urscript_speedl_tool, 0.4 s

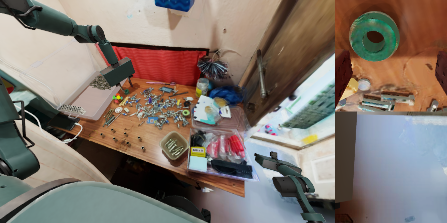R 515 775 184, 20 81 55, 94 -2 -33, 86. L -278 427 503, 1 100 1, 70 -1 71, 49. Base. Head 20 55. Camera 467, -8 80 59, 100 10 0

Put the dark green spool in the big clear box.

speedl(in_tool([0.000, 0.000, 0.000, 0.00, 0.00, 0.00]), a=5) # right
rq_move(0) # right
speedl(in_tool([0.012, -0.008, -0.004, 0.00, 0.00, -0.03]), a=5) # left
rq_move(110) # left
set_base([0.000, 0.000, 0.000])
set_head([0.00, 0.00])
